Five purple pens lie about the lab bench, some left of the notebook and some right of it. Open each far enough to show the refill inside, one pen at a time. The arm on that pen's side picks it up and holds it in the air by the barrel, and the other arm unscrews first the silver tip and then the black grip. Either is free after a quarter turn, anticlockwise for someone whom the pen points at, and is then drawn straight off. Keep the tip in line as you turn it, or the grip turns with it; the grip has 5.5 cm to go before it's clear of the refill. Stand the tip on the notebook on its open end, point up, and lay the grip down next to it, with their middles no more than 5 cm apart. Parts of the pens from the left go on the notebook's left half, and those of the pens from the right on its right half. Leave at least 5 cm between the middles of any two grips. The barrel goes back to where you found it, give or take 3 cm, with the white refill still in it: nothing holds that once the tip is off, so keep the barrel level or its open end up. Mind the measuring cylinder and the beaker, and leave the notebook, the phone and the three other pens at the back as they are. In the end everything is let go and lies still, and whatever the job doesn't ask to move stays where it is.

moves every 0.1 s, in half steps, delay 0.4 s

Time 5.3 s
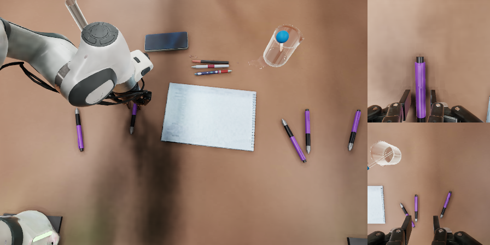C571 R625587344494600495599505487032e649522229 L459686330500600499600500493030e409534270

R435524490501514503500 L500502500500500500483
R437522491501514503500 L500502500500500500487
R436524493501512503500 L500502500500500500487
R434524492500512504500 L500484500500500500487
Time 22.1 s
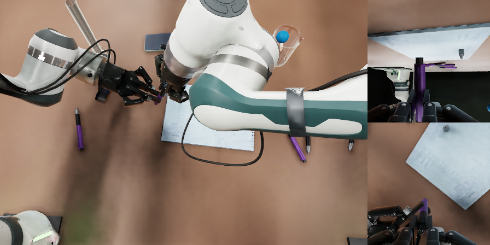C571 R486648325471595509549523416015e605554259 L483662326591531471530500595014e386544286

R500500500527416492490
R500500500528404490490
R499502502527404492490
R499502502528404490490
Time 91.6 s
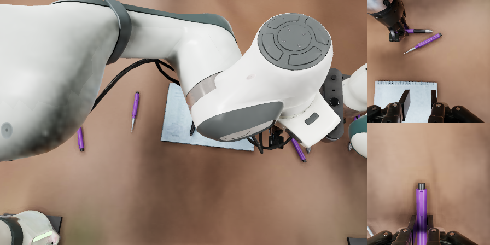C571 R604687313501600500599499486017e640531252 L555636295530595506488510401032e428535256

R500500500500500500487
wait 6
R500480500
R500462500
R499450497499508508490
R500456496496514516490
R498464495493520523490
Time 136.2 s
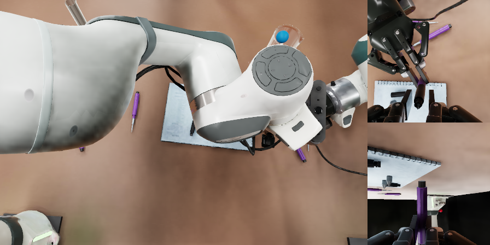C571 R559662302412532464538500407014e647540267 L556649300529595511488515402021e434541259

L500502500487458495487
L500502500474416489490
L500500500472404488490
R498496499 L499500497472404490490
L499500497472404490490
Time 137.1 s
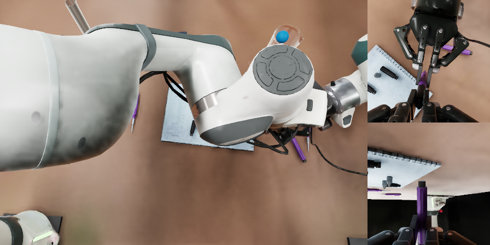C571 R559662302412532464538500407014e647540267 L556649301529595511561491421013e435540255

L501502498472406488490
L498488495483448493490
L492476492496488498490
L486454492
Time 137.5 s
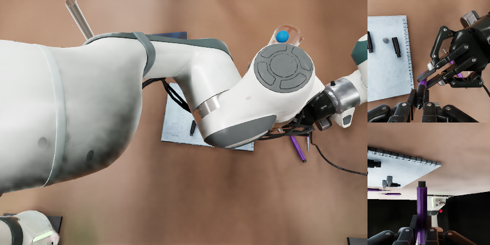C571 R559662302412532464538500407014e647540267 L556649301529595511595473486013e437540252

R502508501 L480440490
R502506501 L477430488
L475428487
L483458493
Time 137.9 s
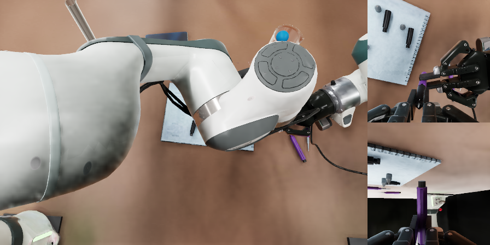C571 R559661302412531464538500407014e647540266 L556646300529595512593469519013e436539249

L493488497
L500510500
L502504501
L501496498
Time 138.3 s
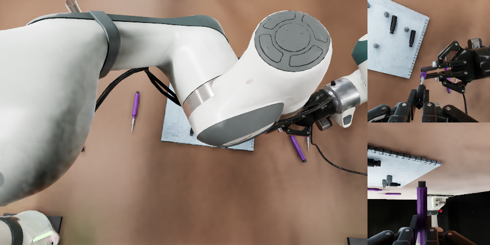C571 R559662302412532464538500407014e647540267 L552632298529595512593469519013e429533246

hold
hold
hold
hold
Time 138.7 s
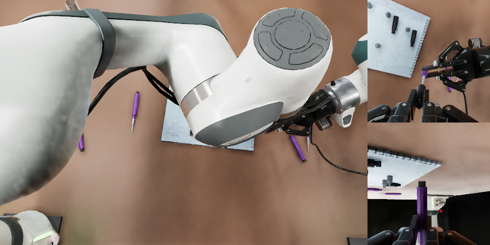C571 R559662302412532464538500407014e647540267 L551633298529595512593469519013e429533246

R519502501505500498490 L484508506506500502490
R539504506509498493490 L469518513511500505490
R563502505516496487490 L457532519520502509490
R568500505520494483490 L457540519528502510490
R568502503522492479490 L466550518530502511490
R566504504522492479490 L473556517530502511490
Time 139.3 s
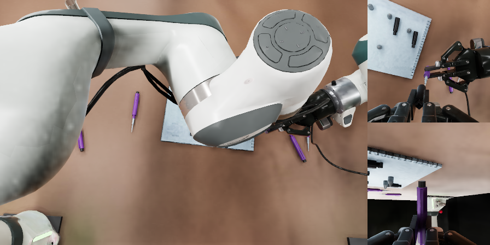C571 R561663303413533465538502407014e647539266 L549633299528595514594470518013e428532246

R567504506521492481490 L481558520529502512490
R570504503521492481490 L487560516529502512490
R570504503521490481490 L488560512528502512490
R569502505521490481490 L489560517528502512490
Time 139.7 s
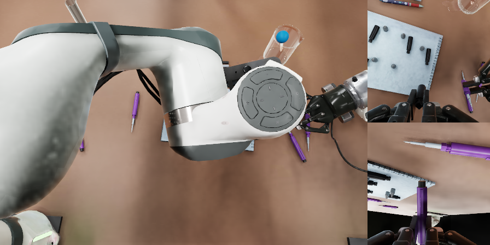C571 R575664305419549467543510410014e649534258 L541642303520593531596475511013e428532243

R568504505519490480490 L489560517529502512490
R569504505520490478490 L492560514529502512490
R569504505520488478490 L494560508529502512490
R569502505519488480490 L494560510529500512490
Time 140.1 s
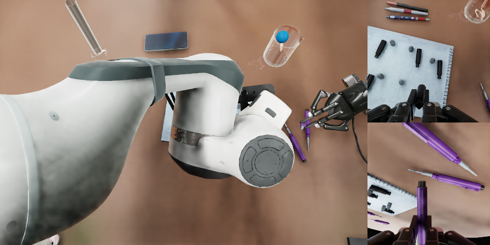C571 R589665307429565471550518416014e649529250 L537655306512586549598483505013e435536241

R568504505517488479490 L495556507527500513490
R569504505517488479490 L499552502525502513490
R568504505516486478490 L502544496517502507490
R570502503516486478490 L502540494509500504490
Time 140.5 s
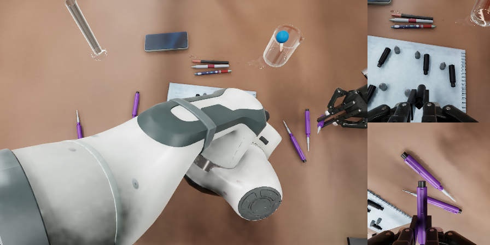C571 R603666309442578477560522423014e650526243 L534668308505575565600493501013e445544236

R571504506516486477490 L502530496
R569504505516486477490 L502524496
R568508505514486478490 L501522492
R569510505514486478490 L501526492
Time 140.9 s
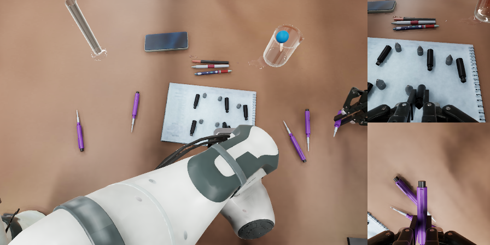C571 R617667310457588483571521432014e650524238 L533679308500565576600500500013e454553231

R567522506512486477490 L500524494
R561530504513486475490 L501520498
R542544503513486475490 L500516500498502499514
R527554503513486475490 L499512502498500499511
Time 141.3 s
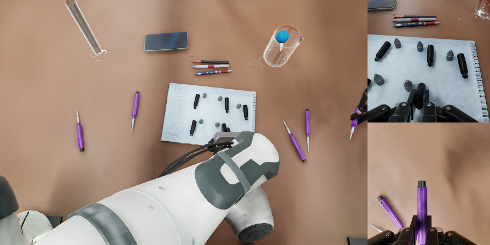C571 R631669312473596489580516443014e651523234 L534682307499564577600501500013e456555230

R510552502509490480490 L499510502498500499511
R506546502506492485490
R506536502503496493490 L503478497
R502530501 L501460498
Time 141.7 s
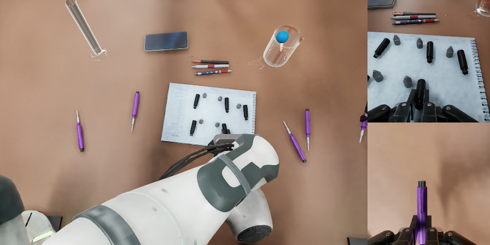C571 R642676314491600496588507453014e651524237 L534683306500564577600501500017e456556230

R500520500 L496436498500500500540
R501512503 L494430498500500500540
R502506501 L493446497499500502540
R502506501500500500515 L490448487501500503540
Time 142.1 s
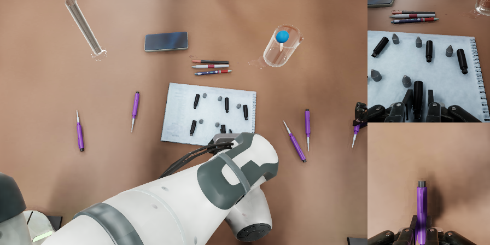C571 R643685314499600500591500458014e652526245 L534682307500564576600500500024e456555230

R501506498500500500515 L486446477499498502540
R501506498500500500515 L486444472500498500532
R502500501501500498507 L482450466500500500523
R502496501 L476464459500500500513
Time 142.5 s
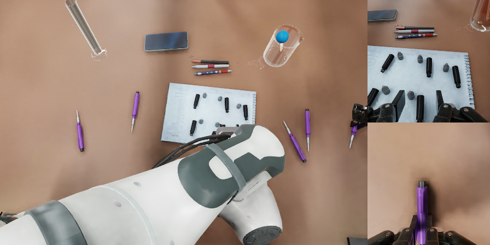C571 R643687314499600500591501458014e652528248 L534669306501564576600500499051e449547230

R500478500 L472466447
R501462498 L472464447
R502440496500500500540 L473474452
R500438494499500502540 L477480458
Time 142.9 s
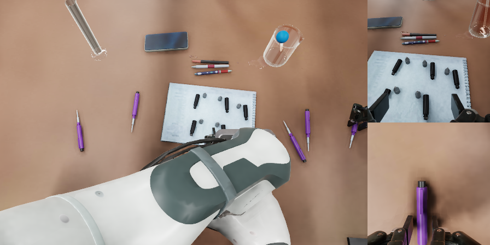C571 R643687314500600500591500458029e652528247 L531659300500565576600500500086e442540229

R500446494499500502540 L482482466
R500458496498500499540 L487490484
R499468497500500500537 L494498498
R499472497500502500528 L498502504
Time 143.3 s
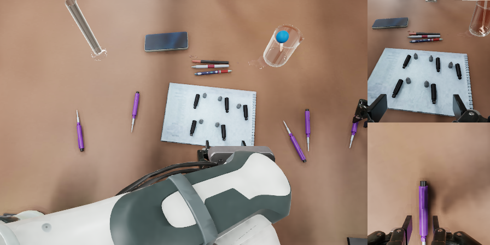C571 R643679314500600501591500458036e651525240 L527652290500564576600500499088e435535227

R502476496500500500518 L500502500
R500480496498500499508
R499482497
R499484497
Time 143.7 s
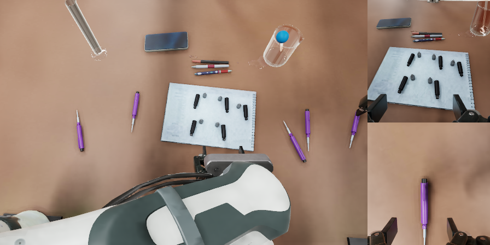C571 R643671314500600501591500458075e651522232 L525650287500564577600500500088e432533226

R499484497
R500484496
R499488497
R499494497
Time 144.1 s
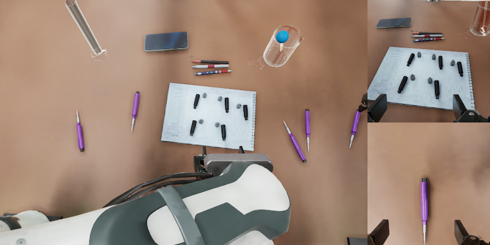C571 R643667314500600500591500458089e650521228 L525651287500564576600500500088e432533226

hold
hold
hold
hold
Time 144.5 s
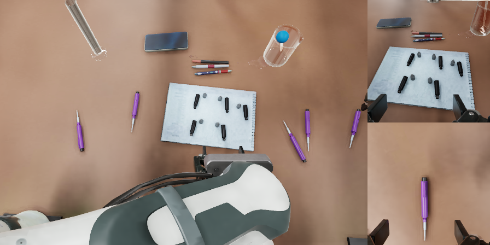C571 R643665314500600500591500458089e650521225 L525651287500564576600500500088e432533226

hold
hold
hold
hold
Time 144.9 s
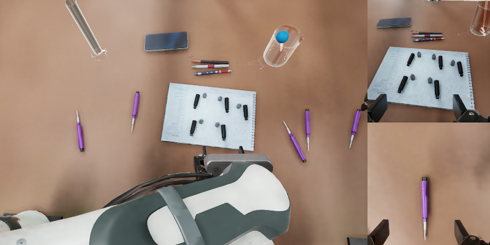C571 R643665314500600500591500458089e650521225 L525651287500564576600500500088e432533226

hold
hold
hold
hold
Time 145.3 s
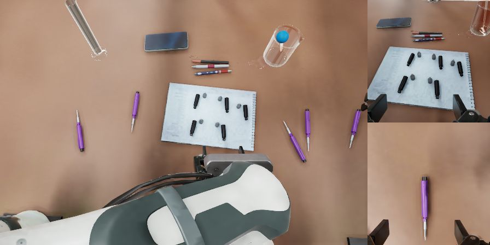C571 R643665314500600500591500458089e650521225 L525651287500564576600500500088e432533226

hold
hold
hold
hold
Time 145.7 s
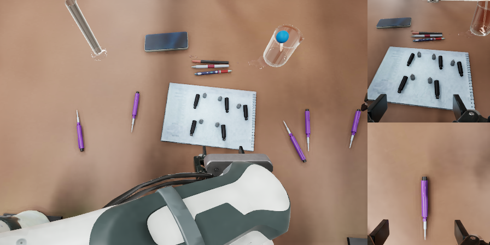C571 R643665314500600500591500458089e650521225 L525651287500564576600500500088e432533226

done
